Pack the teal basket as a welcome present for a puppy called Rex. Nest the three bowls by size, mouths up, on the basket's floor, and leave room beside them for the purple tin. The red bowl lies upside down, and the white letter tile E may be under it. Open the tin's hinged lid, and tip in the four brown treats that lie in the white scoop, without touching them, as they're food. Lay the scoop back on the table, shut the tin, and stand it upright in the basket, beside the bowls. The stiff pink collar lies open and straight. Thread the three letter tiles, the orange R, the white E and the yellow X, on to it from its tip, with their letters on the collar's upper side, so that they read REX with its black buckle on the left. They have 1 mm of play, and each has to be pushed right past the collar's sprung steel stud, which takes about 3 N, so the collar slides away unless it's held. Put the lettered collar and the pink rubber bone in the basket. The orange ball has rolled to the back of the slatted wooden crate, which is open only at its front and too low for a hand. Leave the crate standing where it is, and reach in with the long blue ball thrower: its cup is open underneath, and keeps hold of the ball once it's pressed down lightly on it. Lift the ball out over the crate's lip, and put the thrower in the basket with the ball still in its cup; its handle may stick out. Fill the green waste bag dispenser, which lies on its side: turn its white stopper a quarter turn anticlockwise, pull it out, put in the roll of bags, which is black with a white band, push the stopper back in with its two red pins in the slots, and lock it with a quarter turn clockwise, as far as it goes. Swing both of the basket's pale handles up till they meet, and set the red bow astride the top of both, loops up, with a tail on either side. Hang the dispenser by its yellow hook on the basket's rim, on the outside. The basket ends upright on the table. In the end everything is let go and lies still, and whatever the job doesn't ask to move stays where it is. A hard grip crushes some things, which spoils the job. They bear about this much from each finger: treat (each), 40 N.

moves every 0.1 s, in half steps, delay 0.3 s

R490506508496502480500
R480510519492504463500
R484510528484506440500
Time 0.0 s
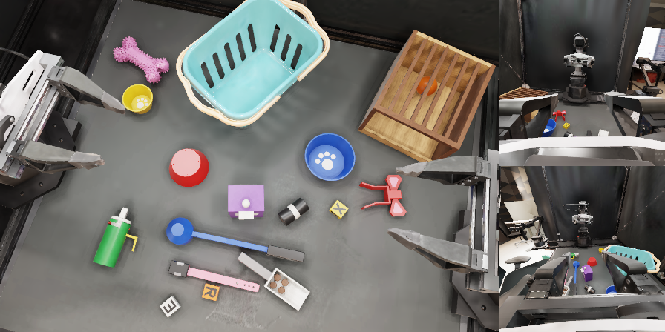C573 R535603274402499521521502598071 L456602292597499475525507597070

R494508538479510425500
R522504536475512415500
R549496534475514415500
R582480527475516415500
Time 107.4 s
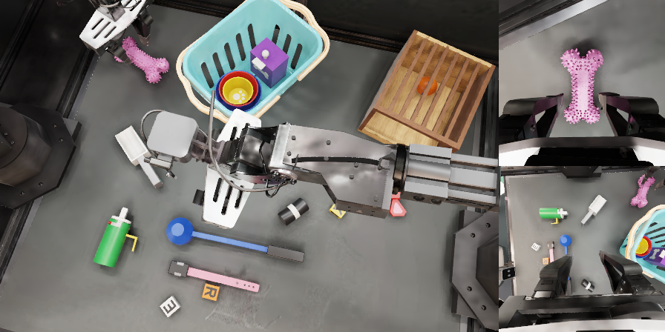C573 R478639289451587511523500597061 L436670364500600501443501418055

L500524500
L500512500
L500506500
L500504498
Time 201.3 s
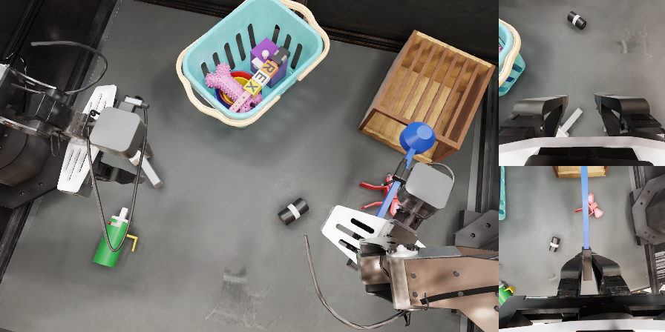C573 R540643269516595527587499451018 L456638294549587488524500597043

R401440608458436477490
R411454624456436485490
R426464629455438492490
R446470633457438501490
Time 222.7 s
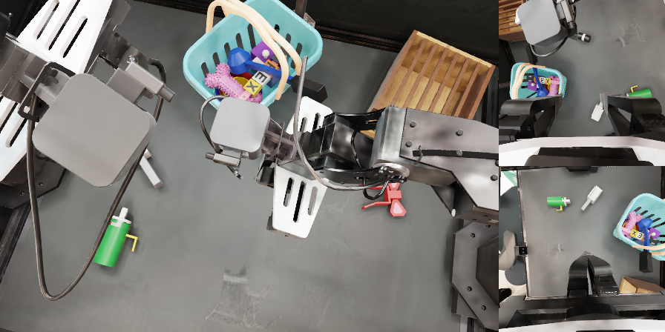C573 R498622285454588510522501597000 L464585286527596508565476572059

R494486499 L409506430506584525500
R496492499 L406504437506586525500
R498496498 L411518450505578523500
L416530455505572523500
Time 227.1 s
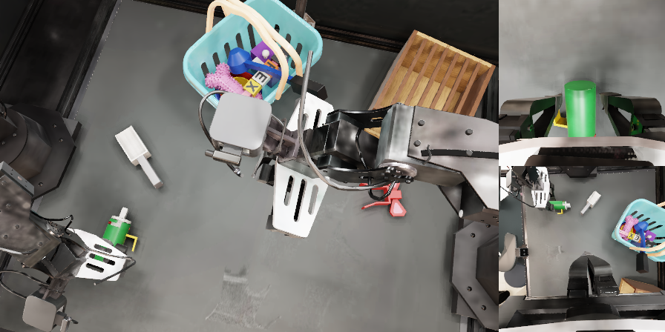C573 R497619285451587511522500598000 L430676263501600500595499469059

L498498500502500500460
L498498500502500500460
L500498500500500500460
L500500498500500500463
L500498498500500500463
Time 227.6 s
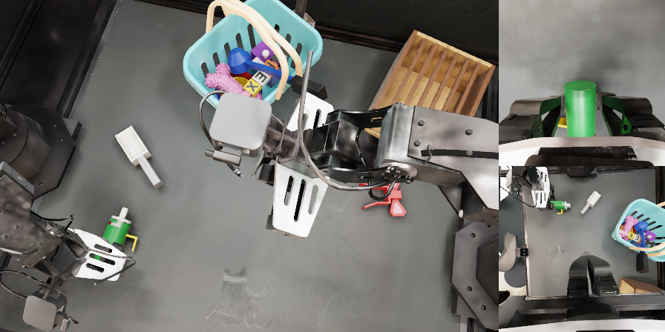C573 R497619285451587511522500598000 L430676264501600500595499470038

L500498498500500500463
hold
hold
hold
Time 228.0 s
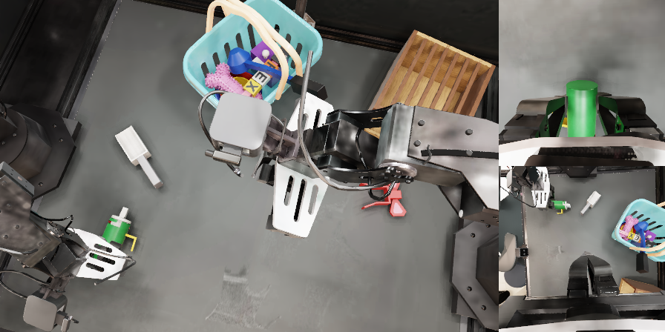C573 R497619285451587511522500598000 L430676264500600501595500470038

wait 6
R490518484481500506530 L502476500
R481534469462500515530 L502452500
R470546476443508527521 L500446502498486502490
R465548489430520536500 L500454502497472505490
R465540528432538542500 L496466511497444513490
R470532556433552542500 L498472519496420519490
R482526566452550531500 L499478521495406526490
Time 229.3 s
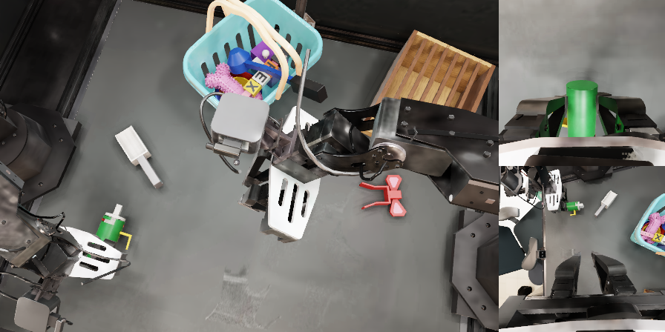C573 R491624279438578487521532592030 L429669264499600501597501476038

R496522562466542520500 L500480518495404526490
R504518534481522508500 L499482513497410525490
R505514515492510502500 L498482509497416525490
R507512505 L501478504498420527490
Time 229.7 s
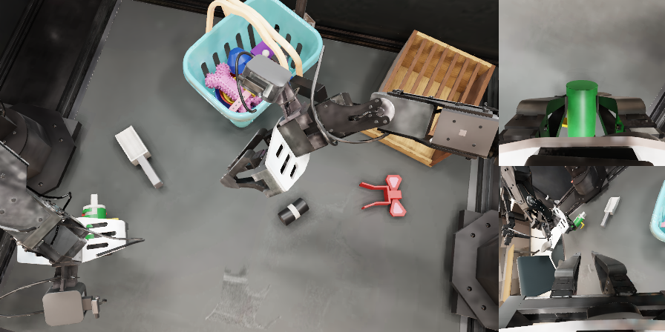C573 R486627289419557486533564569030 L428665267486599495594515530038

R509514502 L503476503496420530490
R508512500 L508472500497422533490
R508514500 L512472499498422535490
R506510501 L516472498499424539490
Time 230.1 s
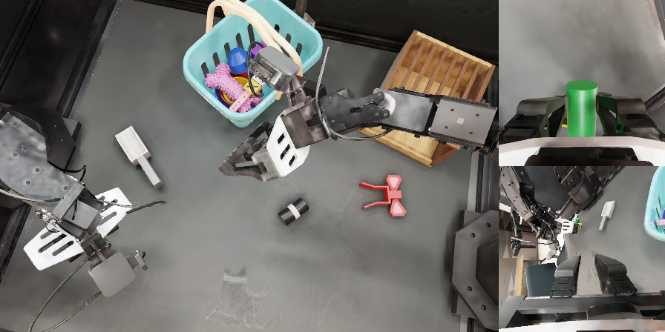C573 R486627291418555487535567566030 L427662268474595484563529572038

R505504503 L516474500499424541490
L518476500497424542490
L520478500497426542490
L522480499495426542490
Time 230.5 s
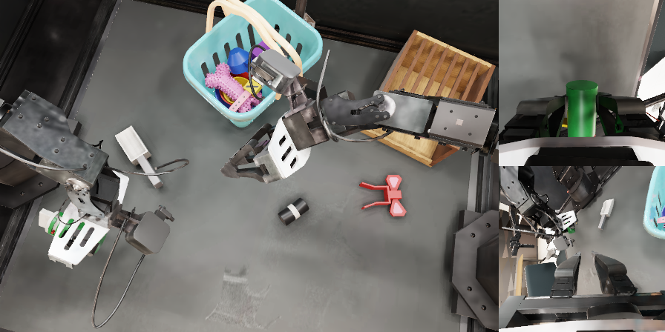C573 R487628290418556487535567566030 L429657268465588469514537592038

L522480499496426544490
L525480501496428544490
L525482503496428544490
L526484505494430546490
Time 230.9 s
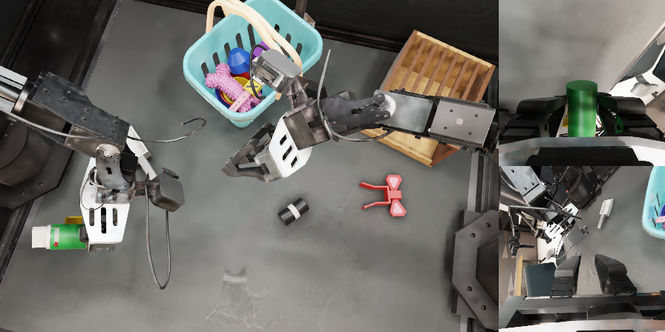C573 R487629291418556487536566566030 L432653268462578451461535585038

L524488505492430547490
L526490505493430549490
L528492504491430549490
L530492506490430547490
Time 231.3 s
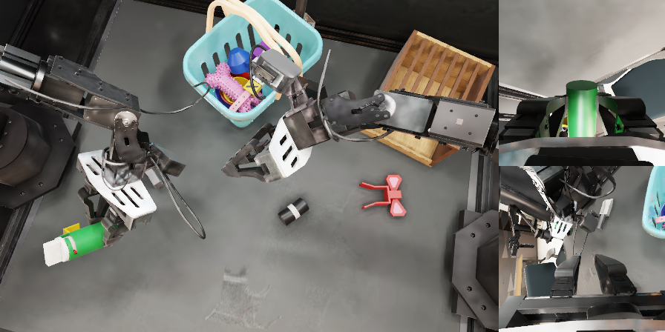C573 R487629291418556487536566566030 L437650268469568434421520558038

L530494508491432549490
L538494512487432550490
L543494517483432551490
L547494526477432552490
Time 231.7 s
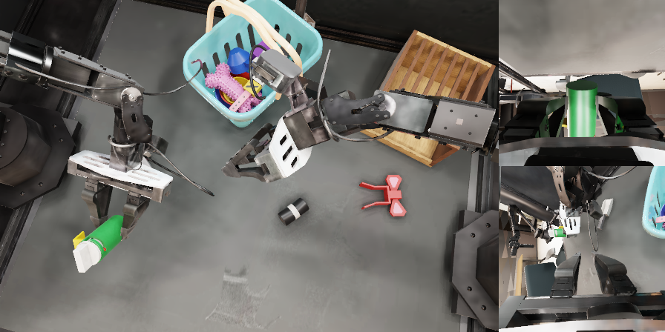C573 R487629291418556487536566566030 L443648269482558420402495518038

L550494532475434555490
L552492540471436556490
L553492544469436554490
L552492550467436553490
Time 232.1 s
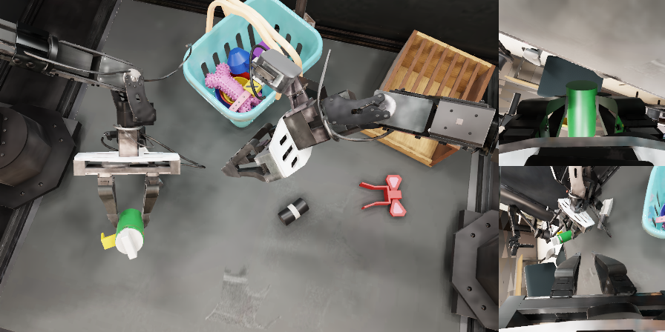C573 R487629291418556487536566566030 L451646273501546411408465481038

L551494554465438553490
L539498547468450542490
L527500537474464530490
L511500520484480518490
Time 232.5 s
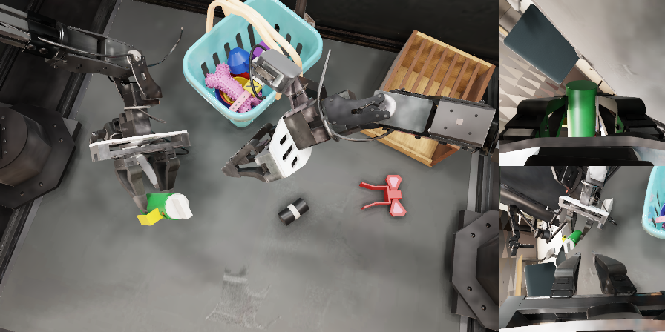C573 R487629291418556487536566566030 L462645281524534409437434459038

L502502508490490510490
L496502501495496505490
L496502501495498505490
L496502501495498505490
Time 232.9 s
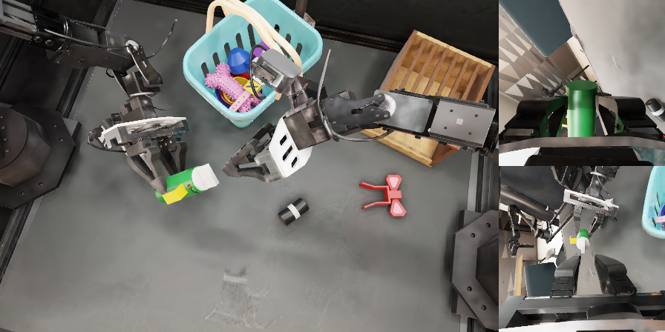C573 R487629291418556487536566566030 L466644285534529410451424457038

L494504501495498505490
L496502501
hold
hold
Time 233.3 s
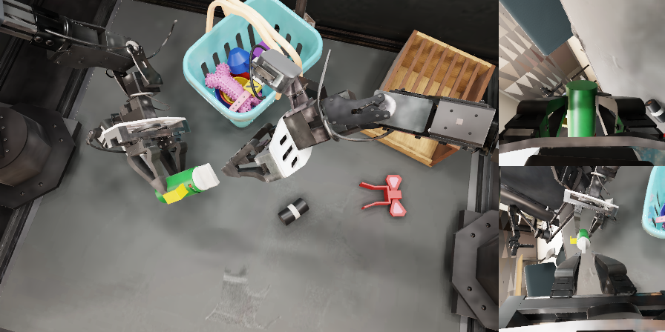C573 R487629291418556487536566566030 L465644285534528410452423458038

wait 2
R482512494
R465522491502500500500
R459526491
R460522484
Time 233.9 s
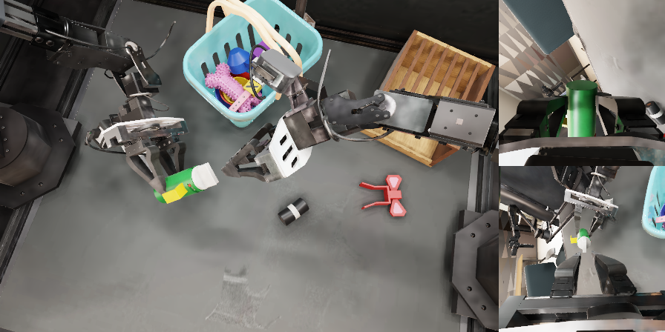C573 R487629291418556488536566566030 L465644285534527410453422458038

R464518486
R465518489
R473510490
R483504489
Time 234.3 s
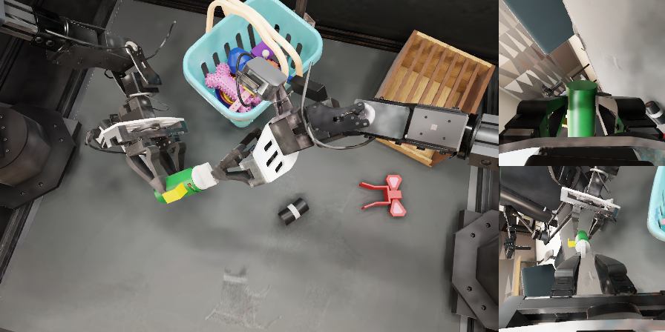C573 R482633290419557489537566566030 L465644285534527410453422458038

R488498490
R488498492
R490498492
R490500492
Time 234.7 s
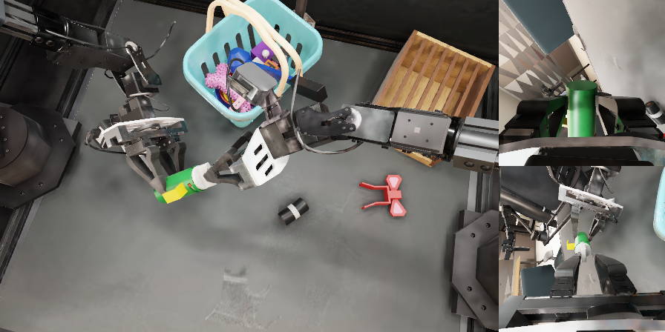C573 R480635290419557489537566566030 L465644285534527410453422458038

R492498494
R495498497
hold
hold
hold
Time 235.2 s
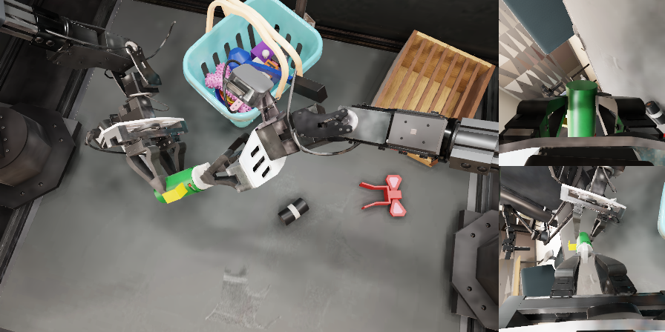C573 R479634289418557488536566566030 L465644285534527410453422458038

R500502500500498498470
R500500502500500498470
R502502500500500500484
R502500500500500500491
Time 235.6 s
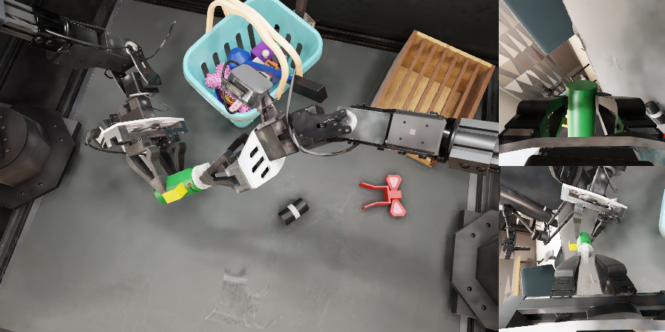C573 R479634289419557488536565567016 L465644285534527410453422458038

R502500500500500500491
R502504500498500498491
hold
hold
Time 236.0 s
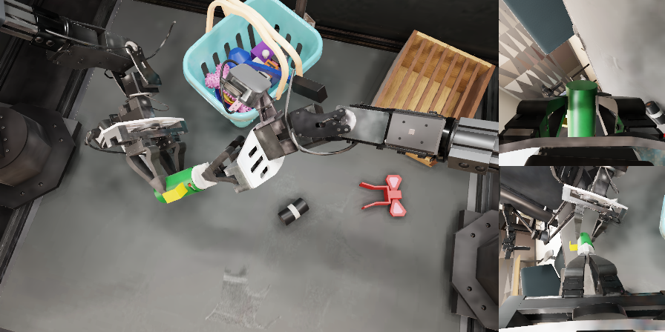C573 R478634289419557488535565567010 L465644285534527410453422458038

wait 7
R500500500519488502491
R500500500536476506491
R500500500558460510491
R502500500570450511491
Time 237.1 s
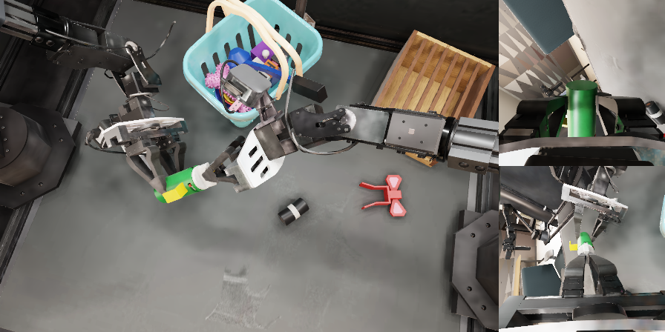C573 R478634289419557487534564569010 L465645285534528410453422458038

R502500500576448512491
R502500502578448511491
R500500500578448511491
R502498502578446511491
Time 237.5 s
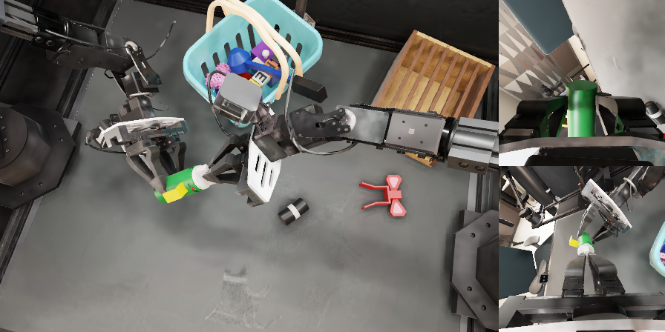C573 R478635289419557487506530595010 L465645285534528410453422458038

R502500502576446512491
R502500502577448514491
R502500500559460509491
R502500502541474507491
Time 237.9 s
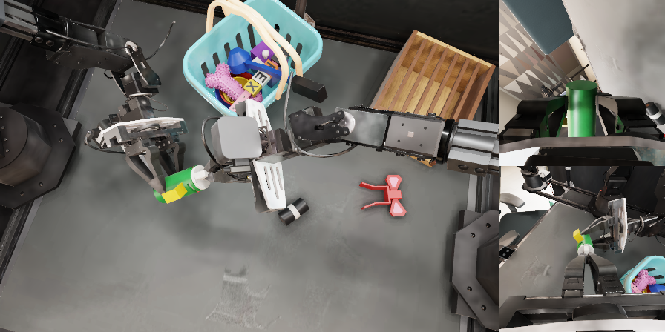C573 R478635289419558487470479593010 L465645285534528410453422458038

R505502503519488504491
R504500501506496501491
R505498503
R503500503
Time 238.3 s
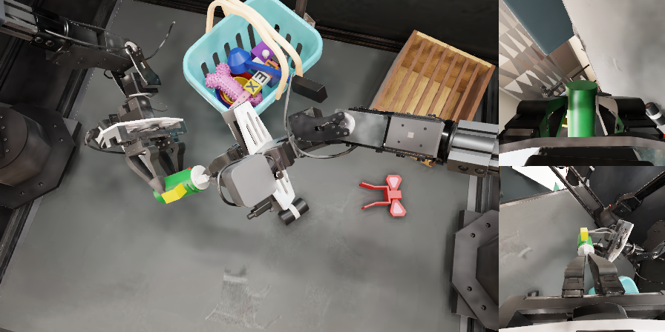C573 R478635289419557487453451573010 L465645285534528410453422458038

hold
hold
R503498503
hold
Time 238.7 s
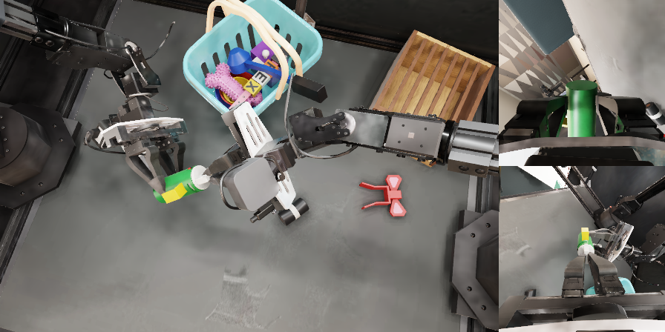C573 R479635289419558487453450573010 L465645285534528410453422458038

hold
hold
hold
hold
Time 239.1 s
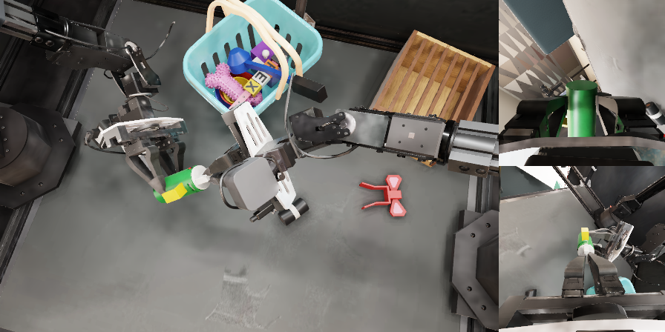C573 R479635289419558487453451573010 L465645285534527410453422458038

R513498501
R524498499
R527494502
R525492503 L496502499
R531488501 L496502499
R540484503 L498504498
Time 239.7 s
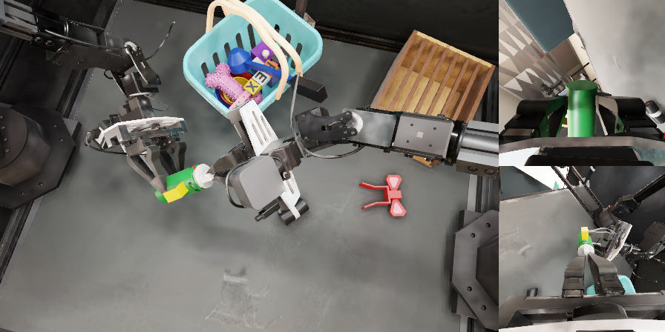C573 R481633289419557488454451574010 L465644285535527410454422458038

R523480503 L500502500
R503478503
R495486497
R493484497
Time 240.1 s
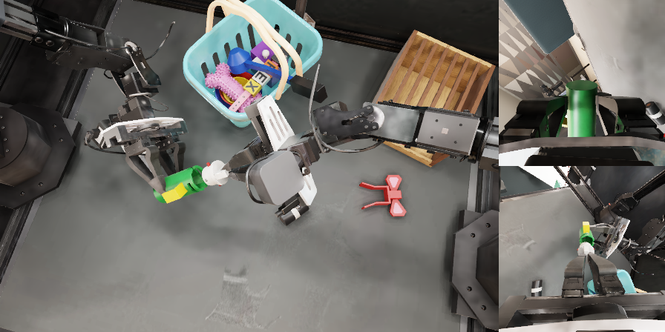C573 R487632290419558488454451574010 L465645285534527410453422459038

R492484500
R491484498
R490484500
R490484500
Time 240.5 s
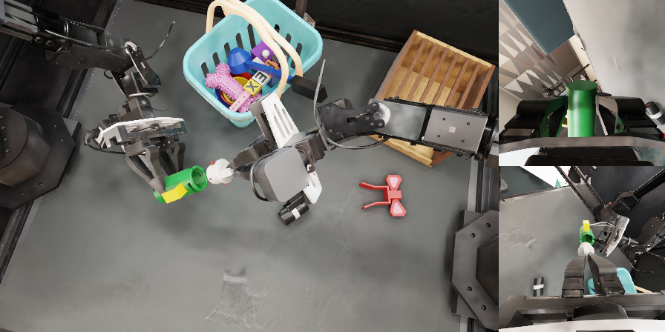C573 R487632290420559488453452574010 L465645285534527410453422459038

R493488497
R495494497
R497496497
R498496498
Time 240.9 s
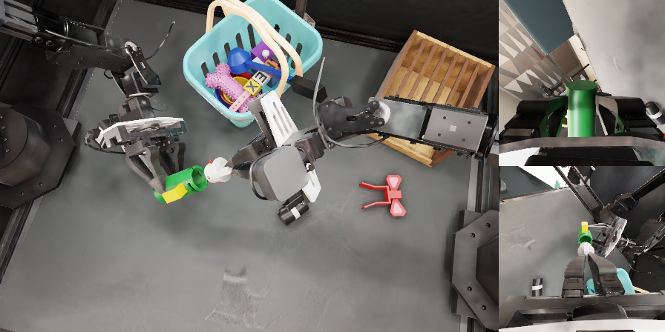C573 R487631291420558488453451574010 L465645285534527410453422458038

hold
hold
hold
R496486480503482493491
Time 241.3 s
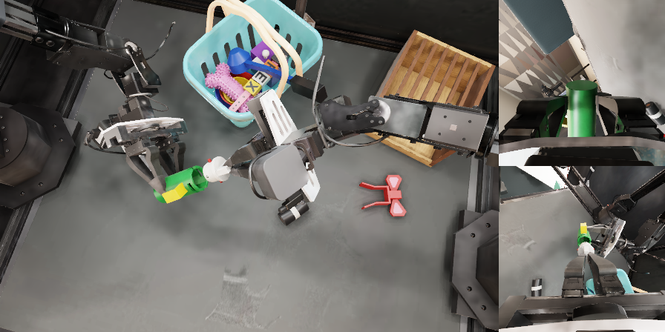C573 R486630291419558488454451574010 L465645285534527410453422458038

R491468461507464486491
R511472465515456468491
R530486477522456452491
R543520501528464442491
R549548520530470442491
R551594536532476442491
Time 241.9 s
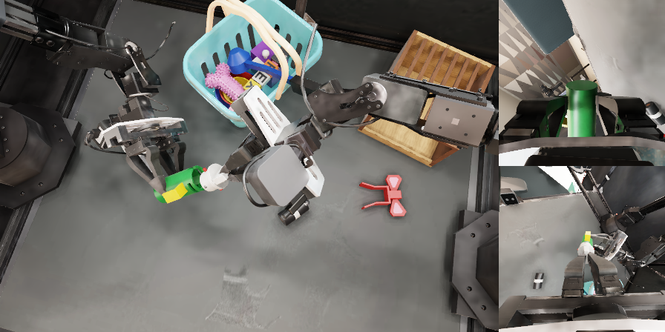C573 R487623286433570475432455558010 L465645285534527410453422458038

R549622544532480442491
R556652547532480442491
R564666549532476442491
R560654540526478451491
